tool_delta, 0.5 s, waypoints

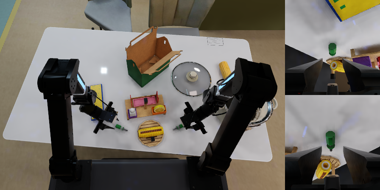R 223 865 217, -45 87 -21, 41 -1 -91, 41. L -142 865 217, 65 71 -28, 40 0 92, 45. Camera 912, 0 92 40, 100 0 0

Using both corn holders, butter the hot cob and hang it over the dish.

R507497534501499500501 L513499533500500500499
